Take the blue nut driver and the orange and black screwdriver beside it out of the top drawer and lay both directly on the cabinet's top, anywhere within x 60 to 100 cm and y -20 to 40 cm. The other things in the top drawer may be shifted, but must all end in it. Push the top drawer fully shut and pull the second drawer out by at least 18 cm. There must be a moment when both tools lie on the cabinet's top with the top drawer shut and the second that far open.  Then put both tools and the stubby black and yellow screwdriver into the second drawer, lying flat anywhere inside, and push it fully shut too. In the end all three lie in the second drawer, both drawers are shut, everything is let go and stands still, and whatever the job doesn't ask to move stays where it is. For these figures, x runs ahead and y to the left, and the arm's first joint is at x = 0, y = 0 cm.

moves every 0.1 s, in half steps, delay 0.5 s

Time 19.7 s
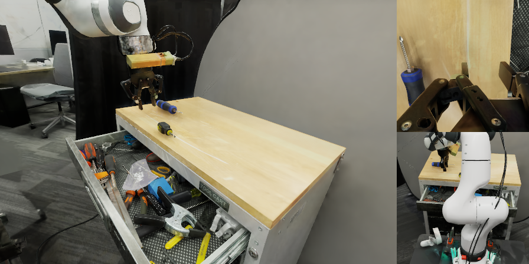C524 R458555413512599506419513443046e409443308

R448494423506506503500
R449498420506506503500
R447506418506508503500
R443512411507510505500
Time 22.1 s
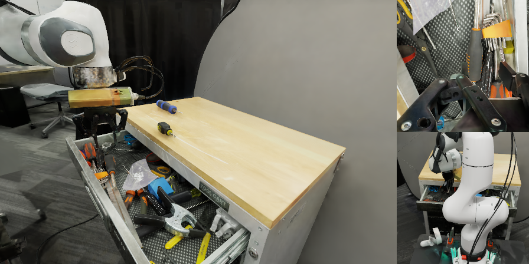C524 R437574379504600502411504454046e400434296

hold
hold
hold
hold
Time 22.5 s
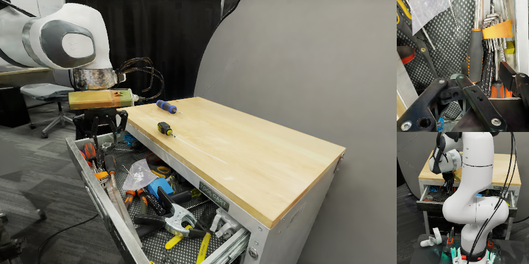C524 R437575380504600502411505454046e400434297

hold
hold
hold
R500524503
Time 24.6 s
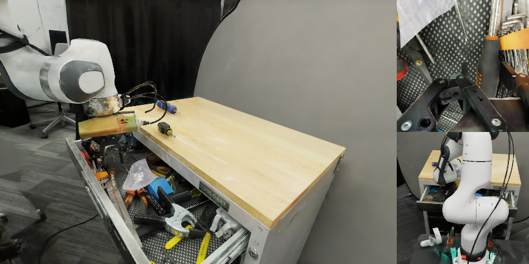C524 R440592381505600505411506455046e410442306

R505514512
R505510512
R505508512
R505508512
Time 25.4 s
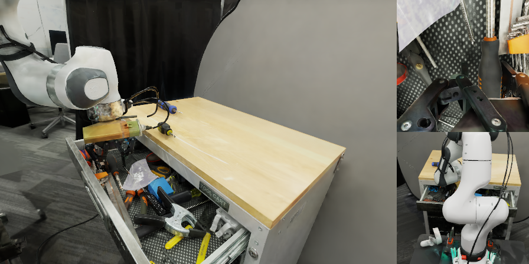C524 R441595381504600504411506454046e412444308

hold
hold
R499498496
R499498496
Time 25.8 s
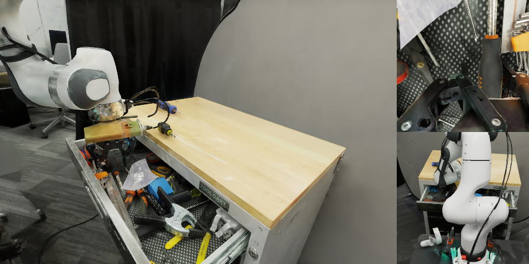C524 R441596383505600504411506454046e412445309

R499498496
R499498496
R499498496
R499498496
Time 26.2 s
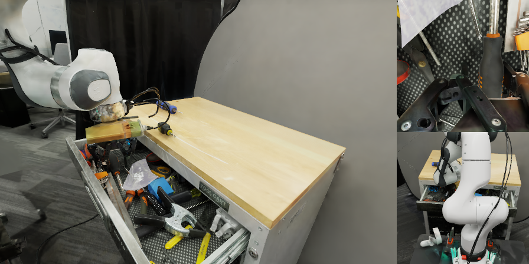C524 R442596383505600504411506454046e412446310

R499498496
R499498496
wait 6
R500496500500500500460
R500496500500500500460
R500498500500500500460
R500498500500500500467
R500498500500500500470
R500498500500500500470
R500498500500500500470
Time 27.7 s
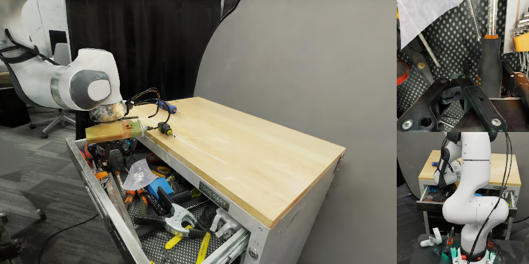C524 R442596383505600504411506454033e412446310

hold
hold
hold
hold
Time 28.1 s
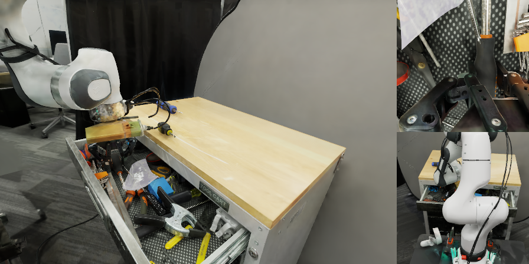C524 R442596383505600504411506454030e412445310

R486492521
R474486540
R463472558
R460460569
R469430558
R480404543
R489380526
R492366515
R494360508
R494362505
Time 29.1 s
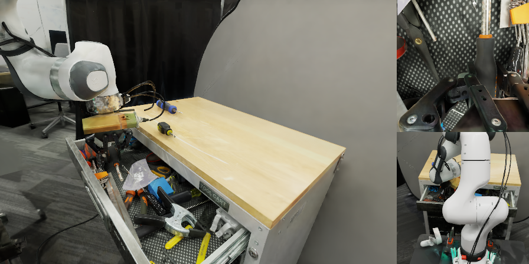C524 R436591391505600503412506454030e409443309

R494384505503496506490
R494404505503496506490
R494444505501496507490
R495476507502496509490
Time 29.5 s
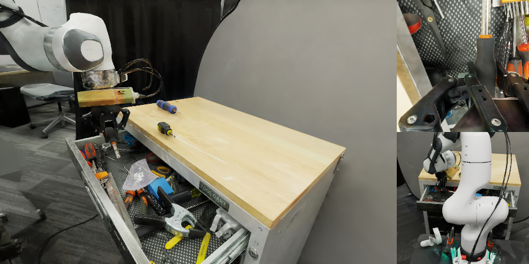C524 R435572394507600503411508456030e402438303

R495498510502496509490
R497506511502494509490
R497506511502494509490
R495506513504494507490
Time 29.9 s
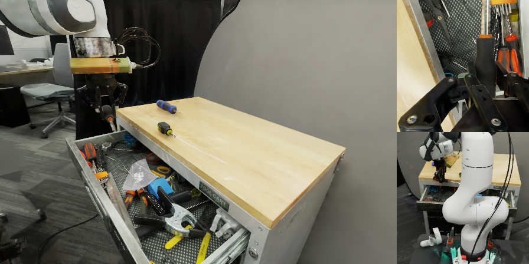C524 R435555394508600502410508457030e396433296

R497506511503496506490
R499506511
R499506511
R501504510
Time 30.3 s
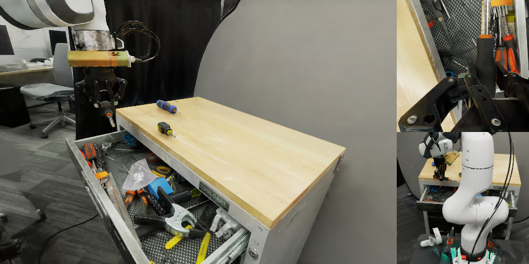C524 R434554394507600502410508456030e395432294

R501502507
R501500504
hold
hold
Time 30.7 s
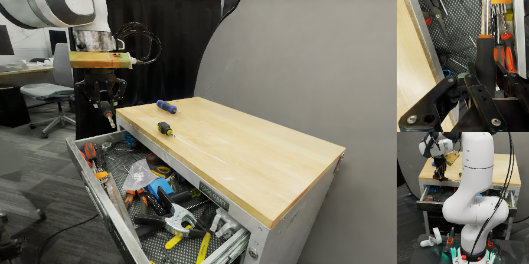C524 R434554394505600503411506455030e395432295

hold
hold
R517498525501496499490
R533498551501492499490
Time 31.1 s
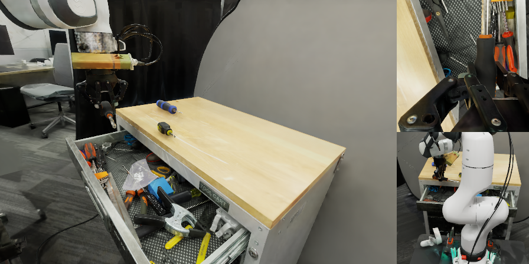C524 R434555395504600503411505455030e396433296

R536498554500490500490
R545502564497488500490
R553506568494486500490
R560504575493486498490
R551504559494488497490
R552506561494488497490
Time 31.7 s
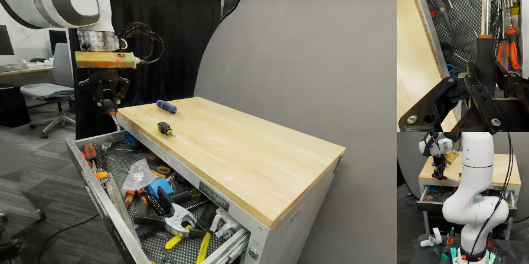C524 R436553400504600506412506453030e398434298

R555506563492486497490
R560502572492486497490
R550504558492488497490
R548512562493488495490
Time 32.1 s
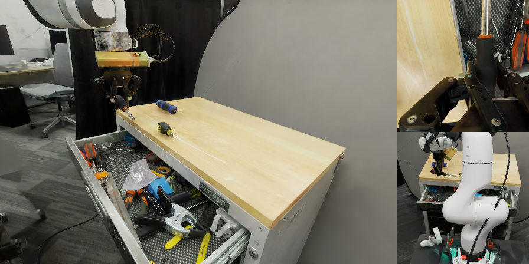C524 R442553411503600507415506448030e404439304

R549520566493486495490
R550522570493484495490
R544522560492486494490
R535536544492492494490
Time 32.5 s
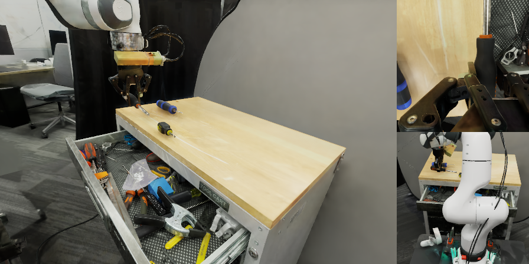C524 R449552420502600508418506443030e410445310

R527544530492494494490
R522546518492496494490
R518542511492498494490
R517536506492498494490
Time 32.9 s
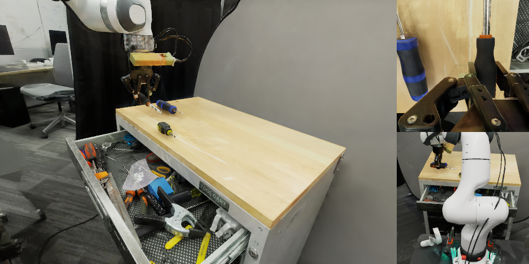C524 R455554429501600508422506438030e414452316

R514524503493498493490
R513520499493498493490
R511520498492498491490
R510522496492498491490
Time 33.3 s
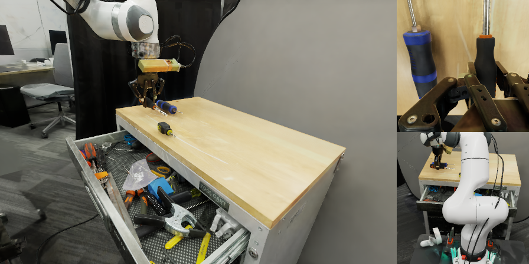C524 R457559433500600508423505437030e417459321

R510522496492498491490
R510522496493498493490
R510520496495498491490
R510516496495498491490
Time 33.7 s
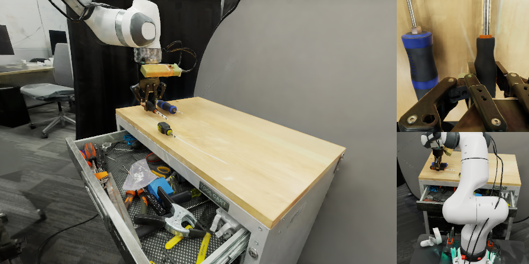C524 R458562434500600508423505437030e418461323

R510512496495498491490
R510510499495498491524
R510508499495498491524
R510508499495498491524
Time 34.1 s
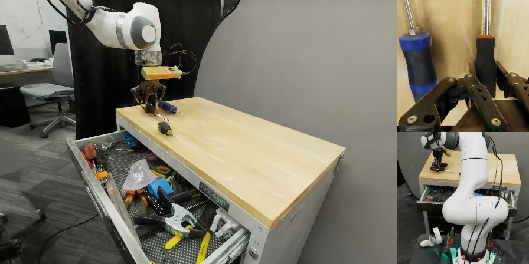C524 R458564434500600507423504437030e418462323

R510510496495498491516
R506512495496500493507
R503510497
R501504499
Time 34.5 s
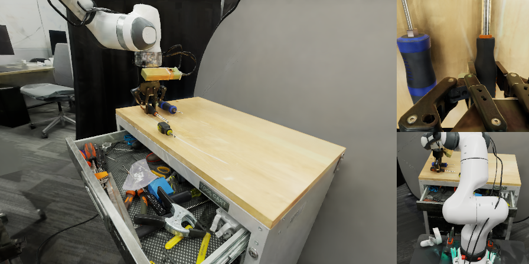C524 R458565434500600507423504437034e419463324

hold
hold
hold
hold
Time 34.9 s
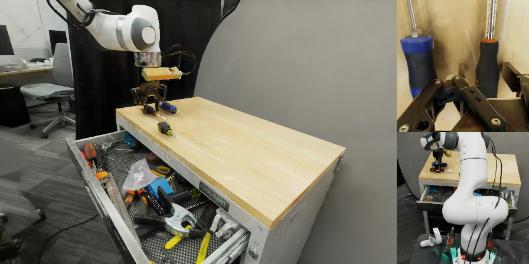C524 R459566434503600505424506435054e418463324

hold
hold
hold
hold
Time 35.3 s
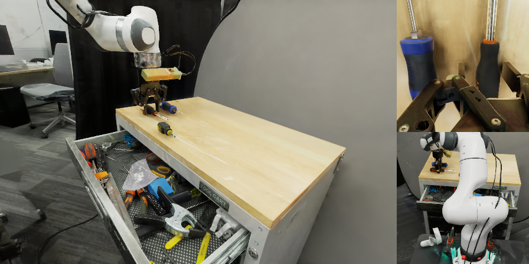C524 R459566434504600505424506436054e418463325

hold
R497466497
R496430493
R479416471500510503500
R459412446500522506500
R439442421498532510500
R425472400498538513500
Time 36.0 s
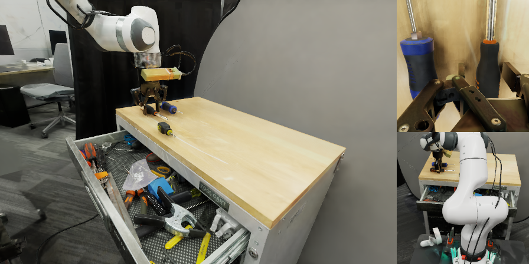C524 R459566434504600505423506436054e417462324

R428494400498534513500
R428506400502538511500
R428510400505542512500
R438506411504536510500
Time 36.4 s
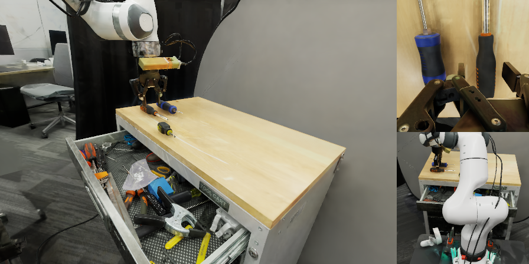C524 R458555433505600507418508443054e415457321

R436506406504536510500
R434506406505538509500
R439504415505536509500
R438508411504536507460
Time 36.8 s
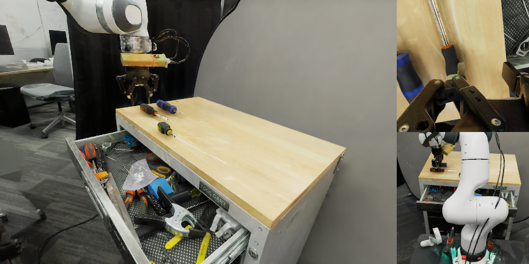C524 R449555422502600505409504459054e411448314

R436510406504538507460
R442510412504536507460
R441512408504538507460
R441514405507538507469
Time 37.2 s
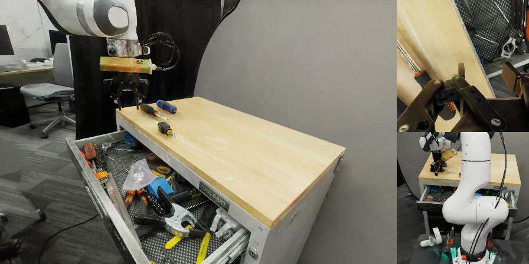C524 R442558412500600506403501477054e406441307

R443514411505538506479
R442516407505538506488
R442516407505540506500
R447514415505538506500
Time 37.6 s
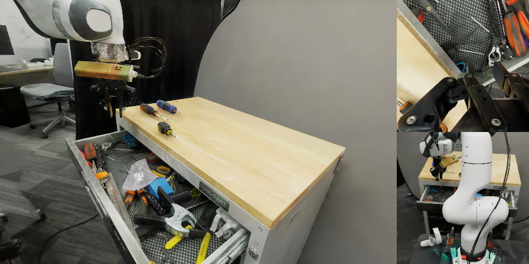C524 R434561402498600507400499494022e401436301

R447514413504538504500
R446514411504540504500
R450512418504536504500
R452518417504538504500
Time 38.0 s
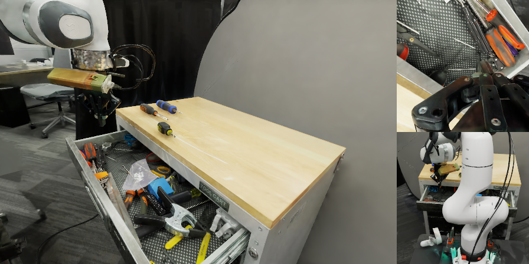C524 R427565392496599509401495513000e396433296

R452522417504542504500
R457520429504536504500
R461536436504540504500
R466550445504546504500
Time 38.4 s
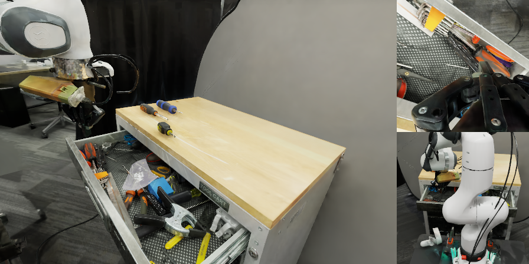C524 R420569381495599511405492531000e391430291

R474542459506536503500
R481558474504536504500
R488572487503538506500
R490572492503534506500
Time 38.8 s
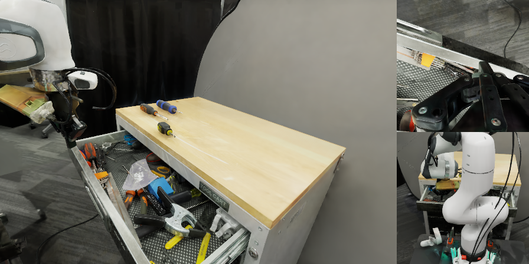C524 R414574372494599513413489549000e388429288

R500570503501530504500
R509564513503528503500
R527544530503520497500
R542528543505512493500
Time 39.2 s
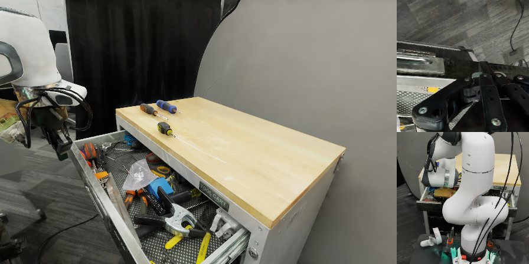C524 R412582367496599517424486564000e389430292

R553514555505508490500
R561506561505504487500
R570502568505504485500
R590496584508504479500
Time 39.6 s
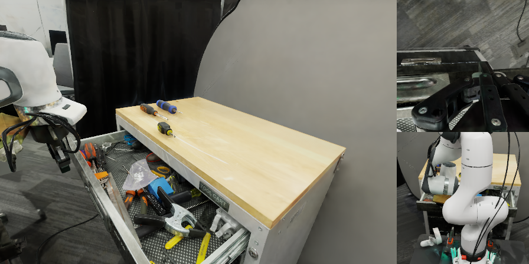C524 R413591367498598518434485574000e395434300

R596494588509504481500
R603494595511502479500
R607496597512502478500
R602496594510502478500
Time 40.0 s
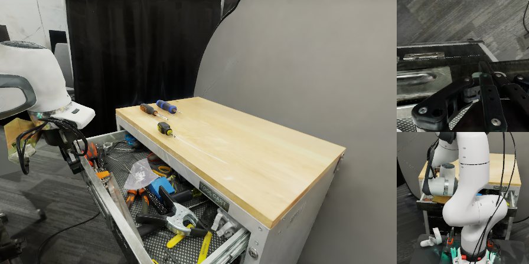C524 R418593372503598518435488575000e396437306

R603498595511502476500
R605498594510502478500
R598498590510502478500
R595500587510502478500
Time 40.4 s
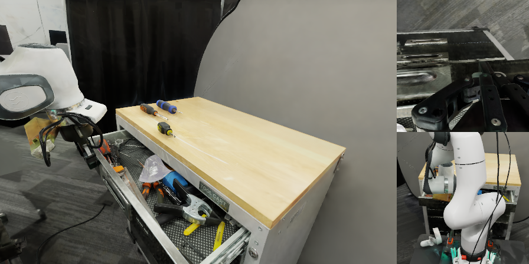C524 R428593381510597520435491576000e394440312

R588500579508502479500
R572500567506500483500
R564502558506500486500
R557502551505500487500
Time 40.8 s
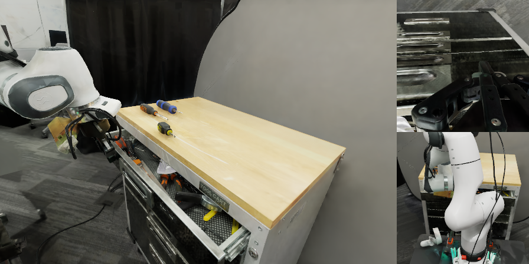C524 R439593390519596522435495576000e392445318

R553500546505500487500
R546500539505500490500
R541500536505500490500
R539500534505500490500
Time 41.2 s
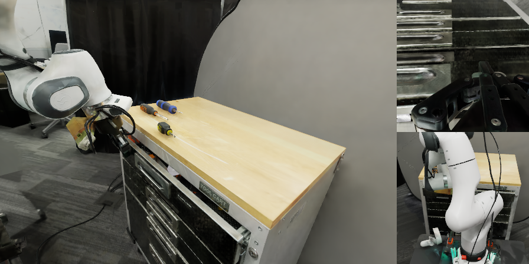C524 R447592398525594524436498576000e391449323

R542498535505502490500
R548496538505502490500
R550494541506500489500
R555494542506500489500
